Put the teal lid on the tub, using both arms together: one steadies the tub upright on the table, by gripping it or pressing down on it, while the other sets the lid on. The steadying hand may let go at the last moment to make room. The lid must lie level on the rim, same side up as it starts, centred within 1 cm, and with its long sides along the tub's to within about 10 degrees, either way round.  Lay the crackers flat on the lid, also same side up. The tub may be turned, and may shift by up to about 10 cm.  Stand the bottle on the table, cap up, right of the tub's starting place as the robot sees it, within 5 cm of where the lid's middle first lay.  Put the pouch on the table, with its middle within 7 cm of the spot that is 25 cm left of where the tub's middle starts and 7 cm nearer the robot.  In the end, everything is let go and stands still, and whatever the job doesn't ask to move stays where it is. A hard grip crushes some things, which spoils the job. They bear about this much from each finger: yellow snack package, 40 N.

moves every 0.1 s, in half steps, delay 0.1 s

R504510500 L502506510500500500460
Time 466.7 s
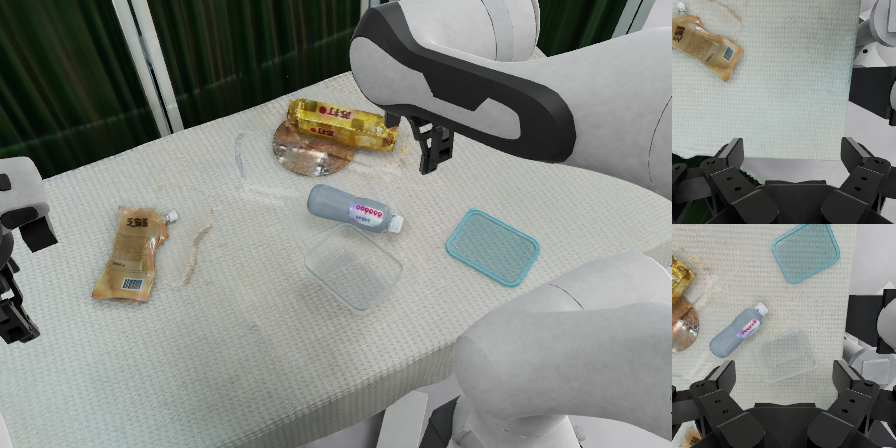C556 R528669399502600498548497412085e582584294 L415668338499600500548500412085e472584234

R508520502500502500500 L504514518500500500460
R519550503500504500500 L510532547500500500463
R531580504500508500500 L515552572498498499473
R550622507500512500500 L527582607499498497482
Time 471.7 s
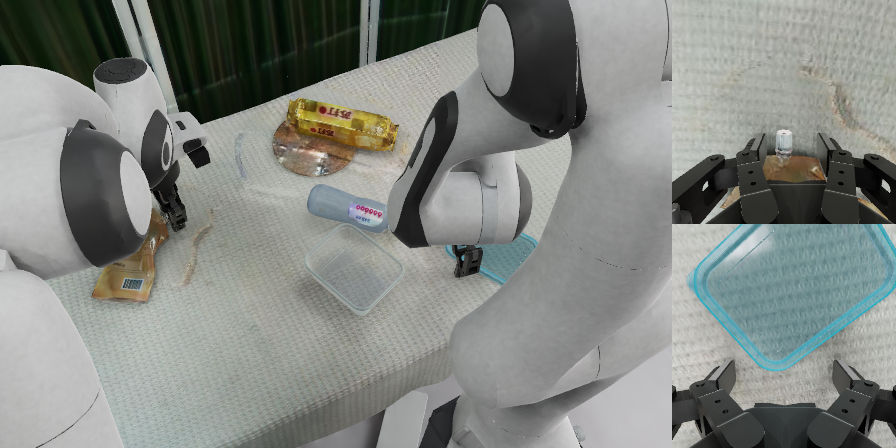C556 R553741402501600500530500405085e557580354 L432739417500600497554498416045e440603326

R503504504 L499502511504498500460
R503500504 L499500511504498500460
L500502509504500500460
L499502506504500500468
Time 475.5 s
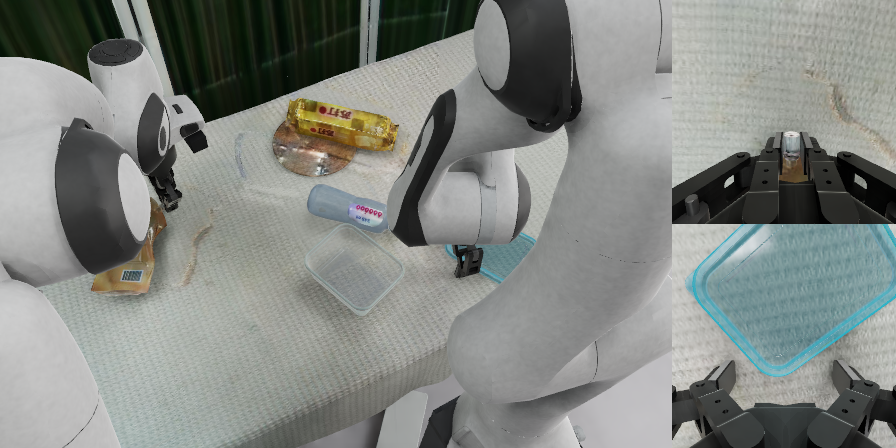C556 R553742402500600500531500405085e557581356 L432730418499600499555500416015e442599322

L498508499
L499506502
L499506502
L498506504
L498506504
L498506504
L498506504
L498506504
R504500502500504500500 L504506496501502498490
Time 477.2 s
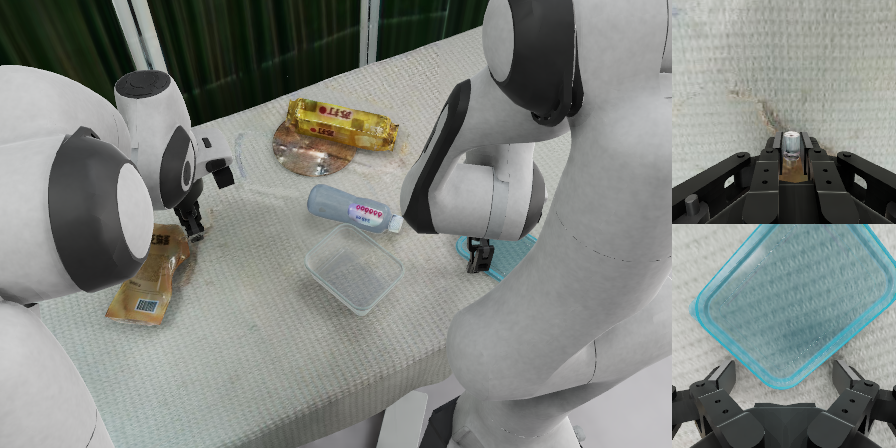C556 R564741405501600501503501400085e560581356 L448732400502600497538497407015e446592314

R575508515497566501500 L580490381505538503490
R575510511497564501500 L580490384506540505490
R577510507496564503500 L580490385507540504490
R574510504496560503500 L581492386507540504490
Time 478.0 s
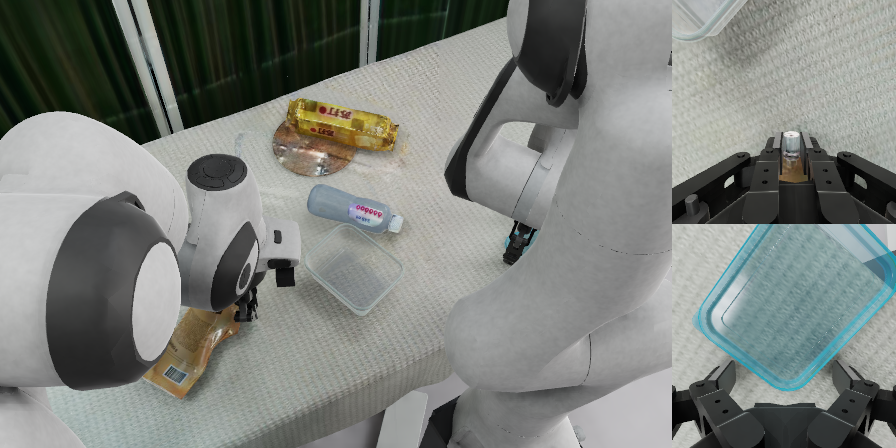C556 R584741407500600501453501412085e565582359 L472733367500600496504496400015e455582298

R527510496495524502500 L581490400507536499490
R515510496495516502500 L569496416507532499490
R506510496496510503500 L558502433507528499490
R501510498497506501500 L538516459507520499490
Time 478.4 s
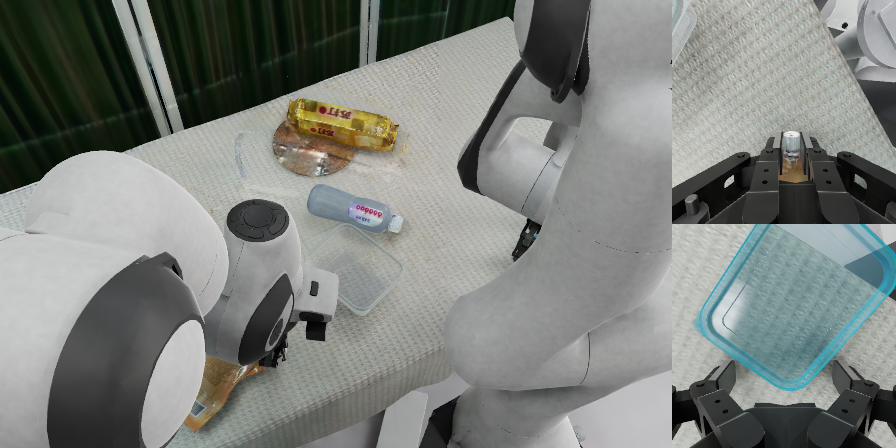C556 R589741407500600501444501417085e567582359 L484733351499600496487496401015e460579290

R499510497497506501500e490506515 L526528479507512499490
R499510497497506501500 L515530496505508498490
R499510497 L513534506
R498510499 L515528510
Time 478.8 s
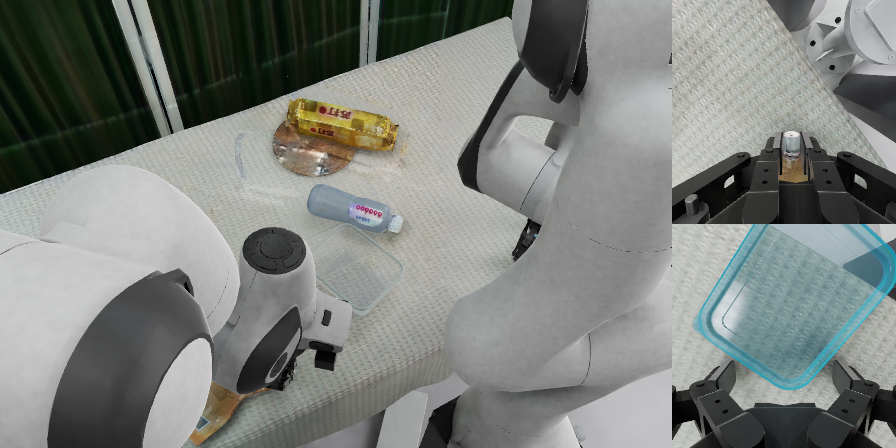C556 R589741407500600501442501418085e566582359 L486736346498600498479498402015e461579290

R499510497 L516520513
R499510497 L518514513
R499510497 L517510515
R499510497 L517508515
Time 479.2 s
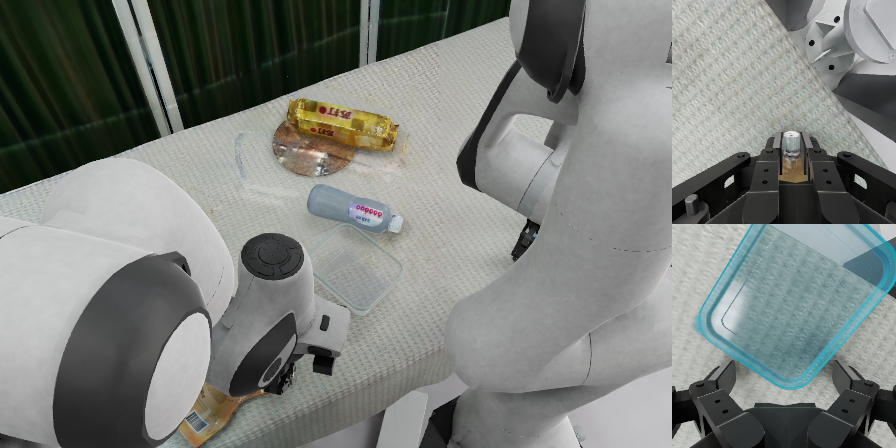C556 R589741407500600501442501419085e566582359 L486738345498600498479498402015e461580292

R499510497 L517508515
R499510497 L519508516
R499510497 L517508515
R499508497 L517508515
R497508496 L517508515
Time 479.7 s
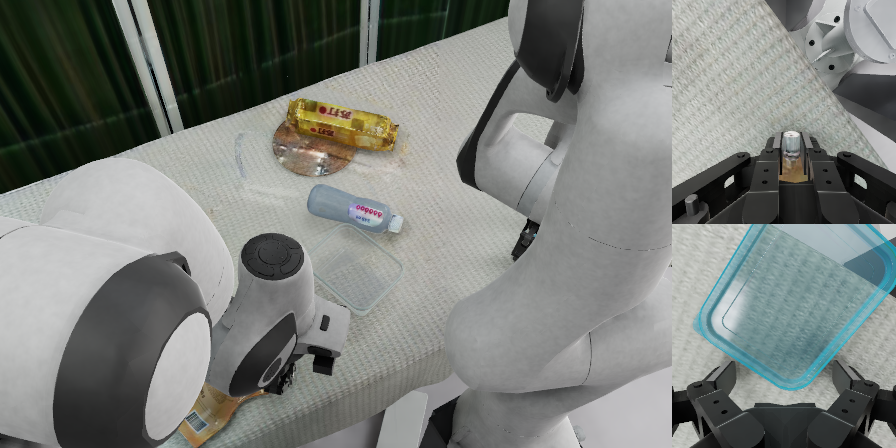C556 R589742407500600501442501419085e566582360 L486738345498600498479498402015e461580292

R498506495 L517508515
R498504495 L517508515
R498504495 L517508515
R498504495 L514508512
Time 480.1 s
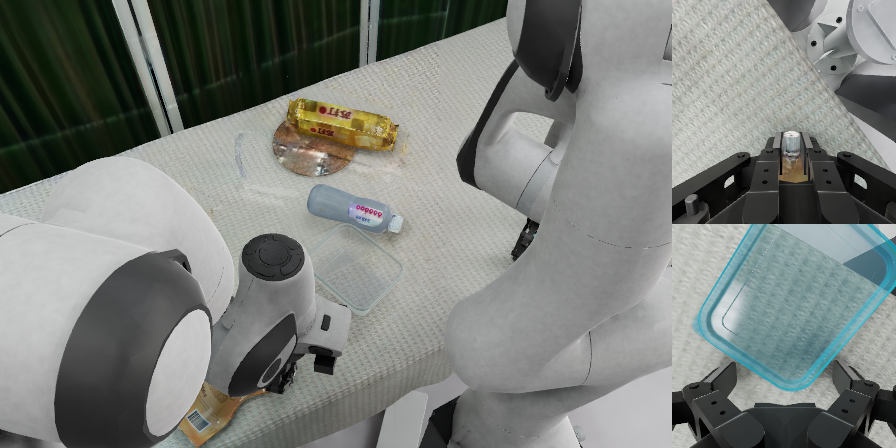C556 R589742407500600500442500419085e566582360 L487738346499600499479499402015e461580293

R498504495 L510506507
R498504495 L506504505
R498504495 L504502504
R498504495 L503500504
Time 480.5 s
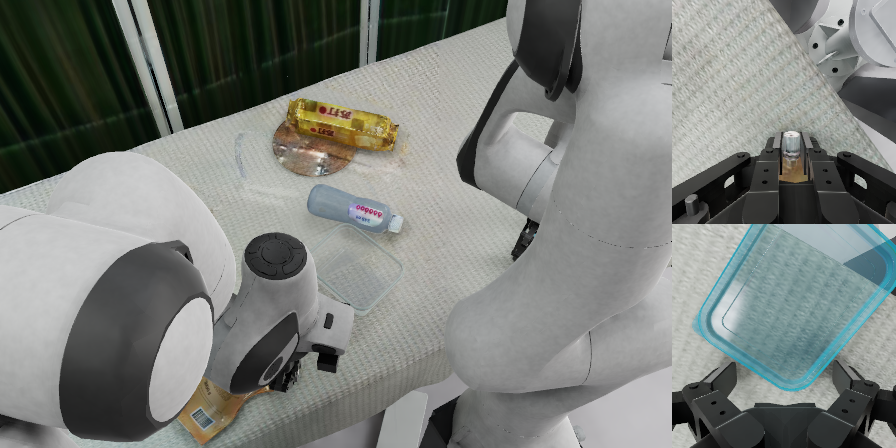C556 R589742407500600500442500419085e565582361 L488739346499600499479499402015e461581295

R498504495 L503500504
R498504495 L503500504
R498504495 L503500504
R498502495 L503500504
R498502495 L503500504
hold
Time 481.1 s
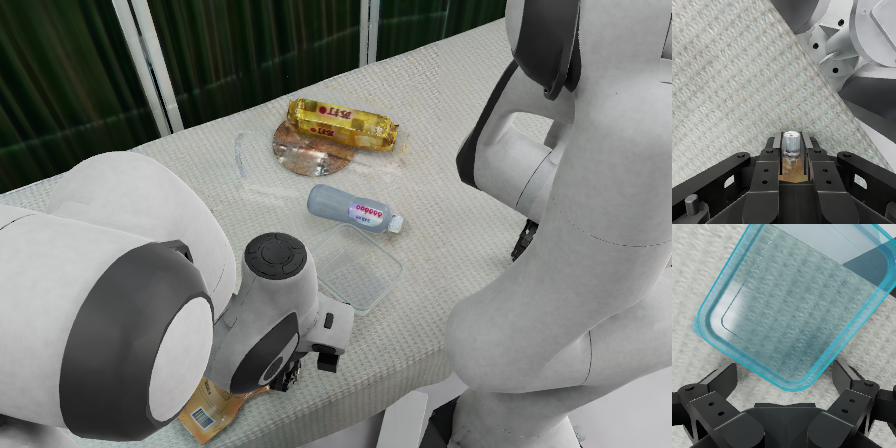C556 R589743407500600499442499419085e565583361 L488739347499600499479499402015e461581295

hold
hold
hold
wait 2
R497488501 L500500500500500500525
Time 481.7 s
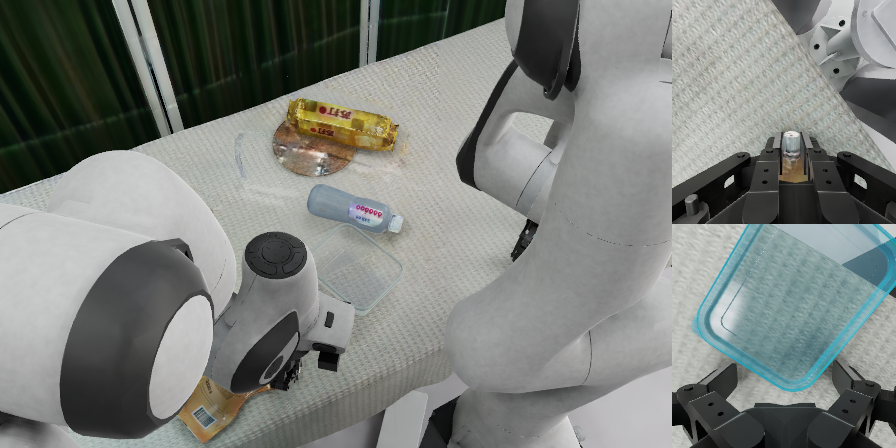C556 R589743407500600499442499419085e565583361 L488739347500600499479499402015e461581295

R495478502 L500500500500500500525
R493458505499498502500 L500500500500500500525
R491438509503496504500 L499502497500500500516
R503432513509486509460 L497492496499500502506
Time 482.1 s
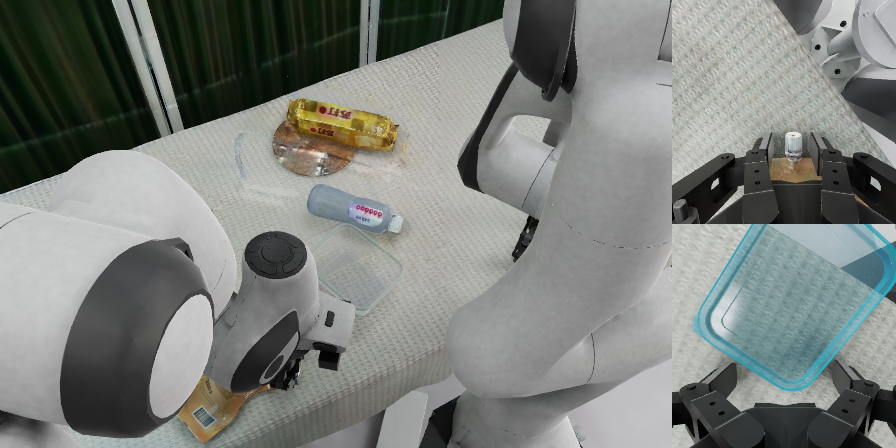C556 R589741406501600496444497417085e566582358 L489739347500600500479500402040e461581295

R512434513514478516460 L498482495
R528442512518466522460 L497454496
R542448510521456526467 L496428496
R555452512524450528476 L493414505501508503500
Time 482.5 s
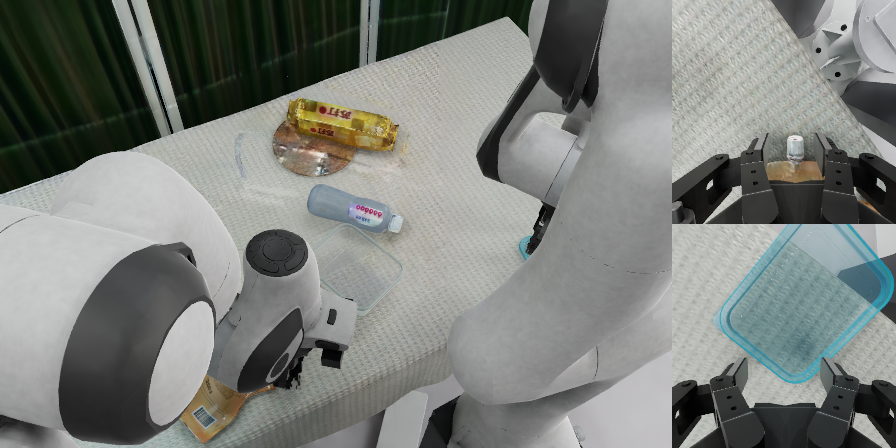C556 R592736407495600498454496411060e568579352 L490737348502600499480500402040e461580293

R564454516526446529485 L492412516503514504500
R573454519532440529494 L502426541505528503500
R579456517536434531500 L515442559504540500500
R582458510541430529500 L531456580503550499500
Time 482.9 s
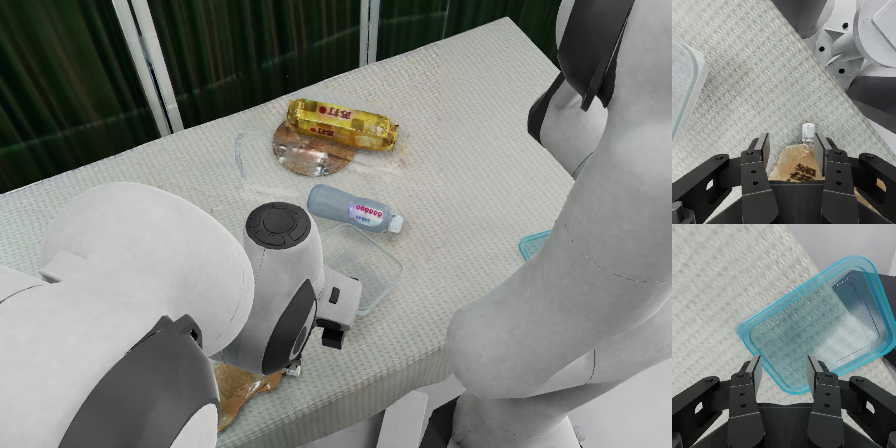C556 R600732406479598504481500402040e573578348 L491727353501600503472503404040e464577283

R586462503546430529500 L540464594501558498500
R588472490550428525500 L540474594501558498500
R586478480553428524500 L537482592501554498500
R583488463556426521500 L524490577498544499500
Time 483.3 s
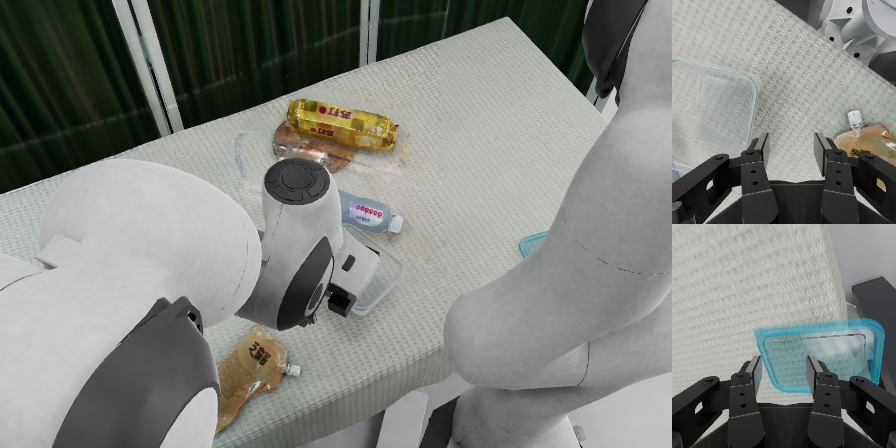C556 R610727405460590514515522404040e578579349 L498720367504600507448508415040e463578285

R580494453561426521500 L518494563498538499500
R574502436566426520500 L509496545497528501500
R572506424571428520500 L504498529497522501500
R564512420570436517500 L497498514495514502500
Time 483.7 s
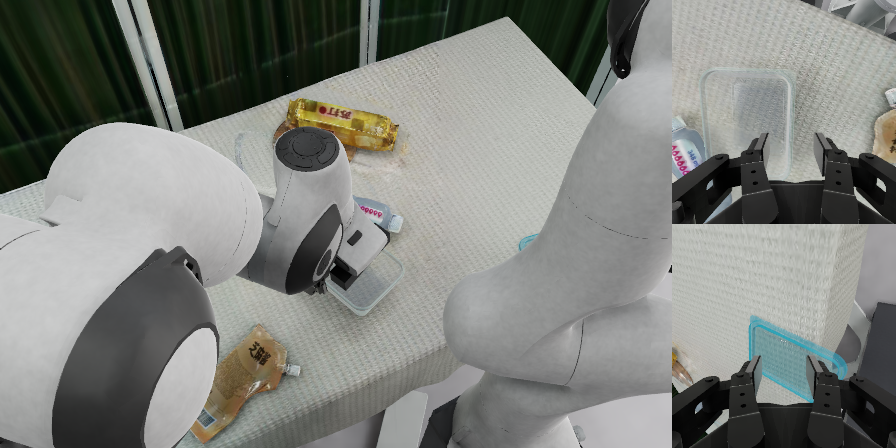C556 R619726397442578522543553427040e585584357 L503718377506599509435511425040e462580292

R558514424571442515500 L494498504495510502500
R546520440561454512500 L489498499496506503500
R535526453553462511500 L488498496496506503500
R517534475538472505500 L488498496496504503500
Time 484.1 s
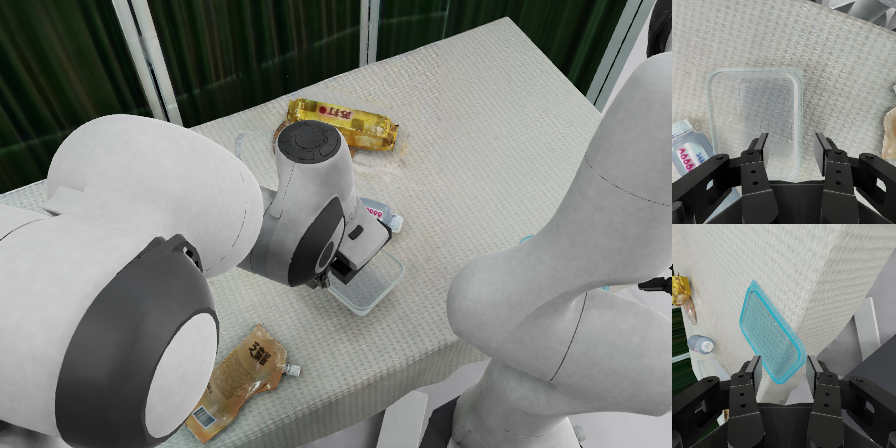C556 R625727385428564528553576463040e597592364 L503718378507599508432511427040e462580294

R504538491525482504500 L488498496496504503500
R499532502515490501500 L488498496496504503500
R498524508509494500500 L488498496496504503500
R505510507505498498500 L488498496496504503500
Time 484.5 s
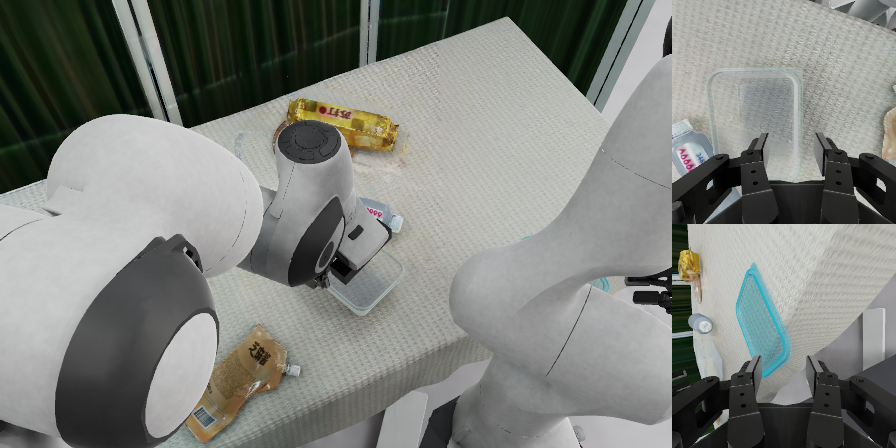C556 R623734382423557528553582478040e604599368 L503718378507599508432510427040e462580294

R513500504 L488498496496504503500
R519494503 L493498496
R520492501 L497496496
R520492501 L502496496
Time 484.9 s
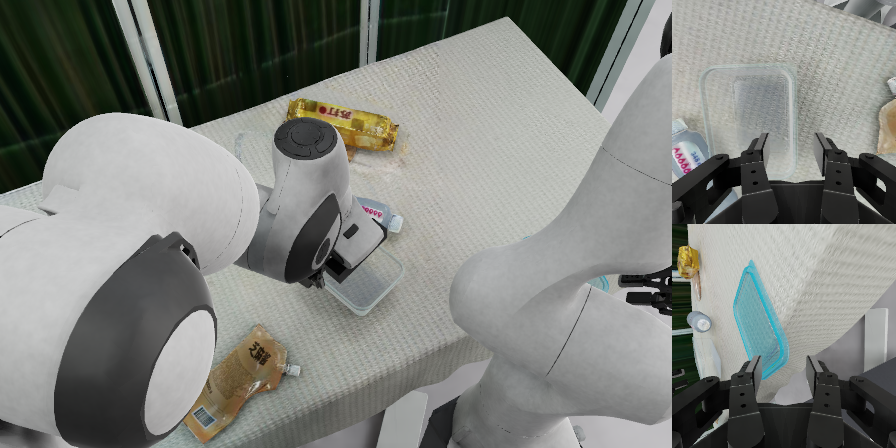C556 R622735383423557528553582479040e605600370 L501718378506600507431509428040e461580294

R516492499 L503496495
R512492499 L503498495
R504494500 L503498495
R499494502 L503498495
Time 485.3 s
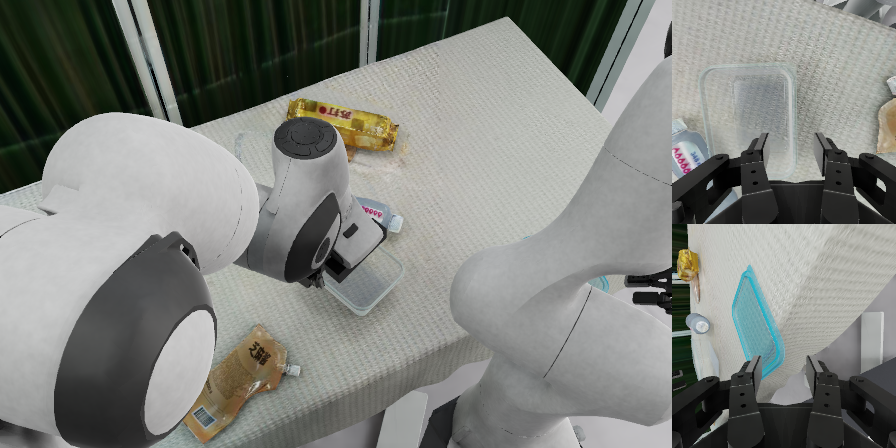C556 R625735383424558529554582479040e605600369 L501718378506600507431509428040e461580294

R499494502 L503498495
R496494503 L503498495
R496494503 L502498496
R496494503 L501496498
R497494501
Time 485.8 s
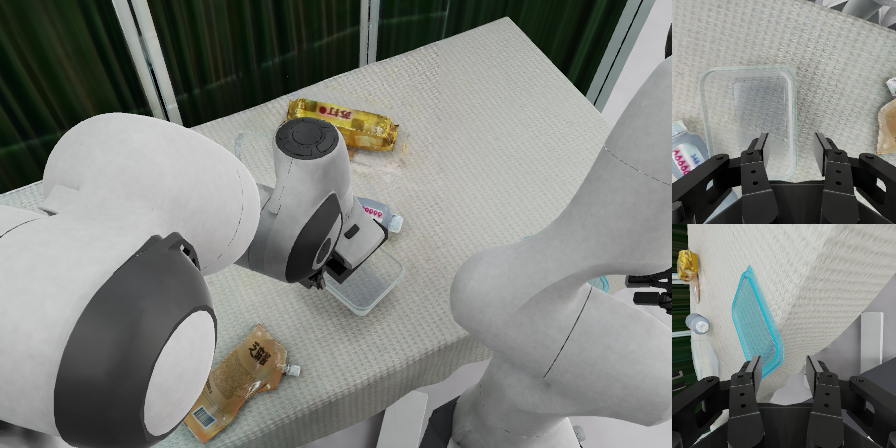C556 R625735383424558529554582479040e606600369 L502718378506600506430509429040e461580294

R496494503
R496494503
R497494501
R497494501
R491498504503498504500 L500506500
R485502508504498509500 L501516498
R476510513508500520500 L501534498500498500500
R470520514511500528500 L503554499
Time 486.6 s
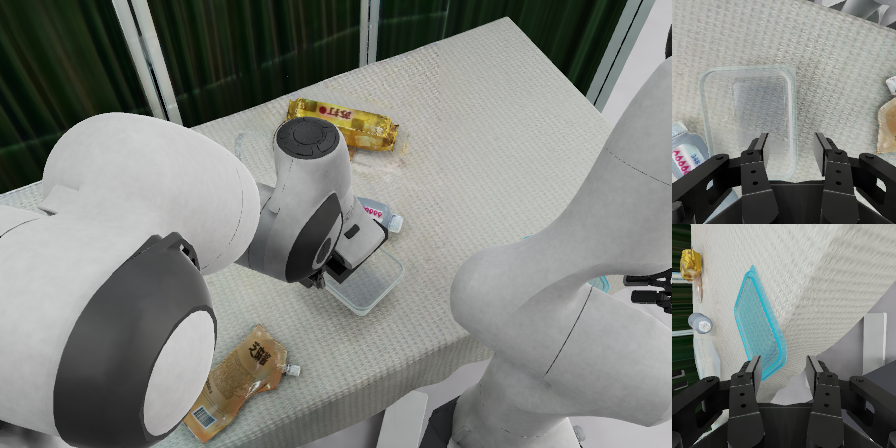C556 R623734384423556530552583481040e606601369 L502719378505600506430508429040e461581295

R469532513511500532500 L504568500501492498500
R468540511511498532500 L507576504501492498500
R476536508509498527500 L510566503502492496500
R481530506507498521500 L512554504502494496500
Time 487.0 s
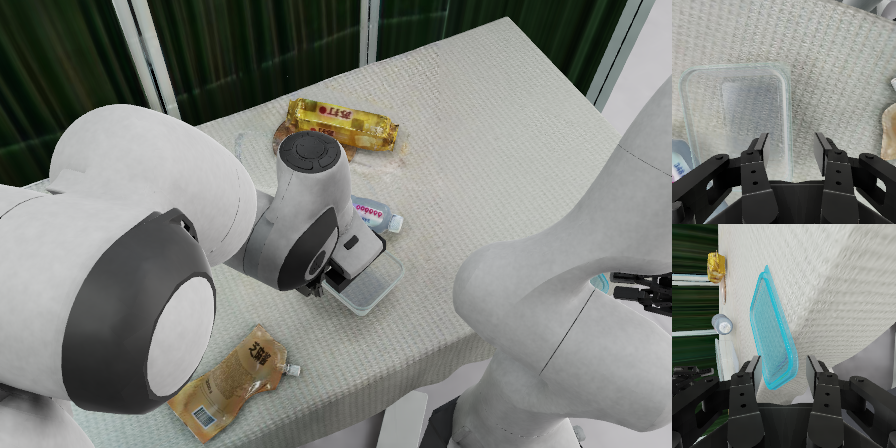C556 R618737386416542533540591486040e612607371 L501726377504600506430507429040e460583300

R493520505504498513500 L513534506502494496500
R500510504501500507500 L512520508502494496500
R504504502500500504460 L512514508504494497460
R504498502501500503460 L512514508504496497460
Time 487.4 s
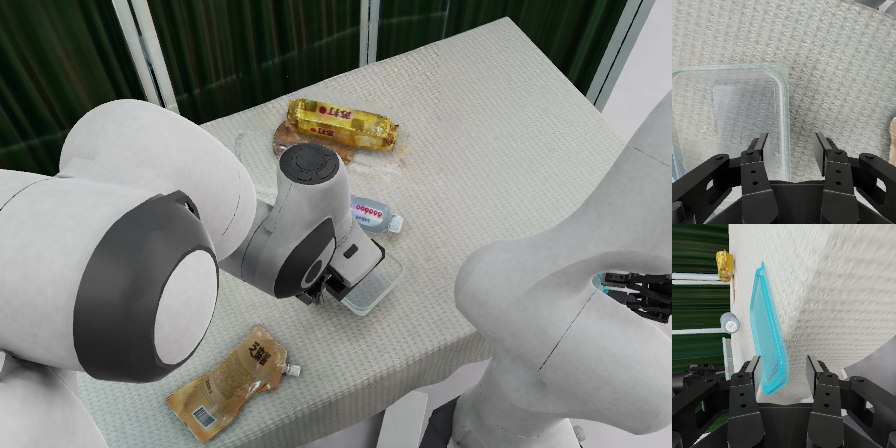C556 R616740386413536534534593488037e616613373 L501730377505600505431507428037e460585304

R502498501499500502463 L511516505504496497463
R500500500499500502472 L511516505503496499473
R500500500499500502481 L509514504503496499483
R501502498499500502488 L509512504503496499493
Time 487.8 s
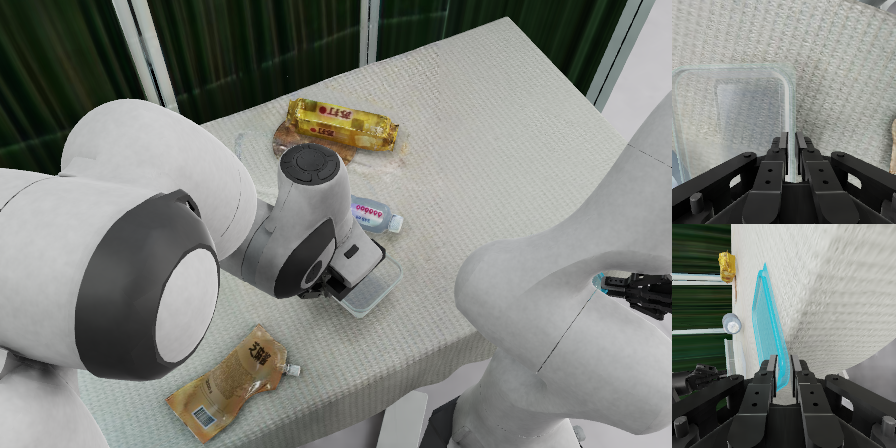C556 R616739387413535534533594489012e616613373 L501730377505600505431507428006e460585304

R501496498499500502488 L509514504501494498494
R501488498500498504488 L507514504501494498494
R501470498502498510490 L507514504501494498494
R502454496504498515490 L507514504
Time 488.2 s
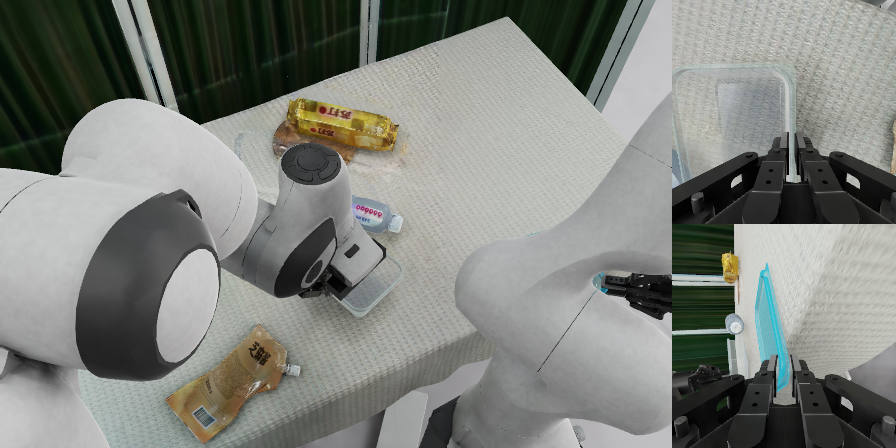C556 R616738387412533535531594490011e616613372 L501730377505600505431507428006e460585305

R503446495503498517490 L507514504
R504442491503498517490 L507514504
R503452490500496513491 L508514502
R502460492499496511492 L506514501
